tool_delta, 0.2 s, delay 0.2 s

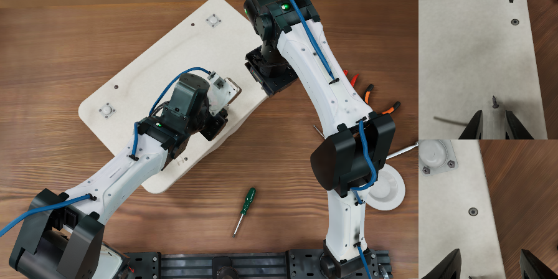R 122 732 361, 0 100 -1, 55 -1 -84, 45. L 21 759 320, 50 69 52, 69 4 -72, 16. Camera 909, -1 95 30, 100 1 0

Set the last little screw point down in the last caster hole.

R500500500500500500501 L497503506498499497499
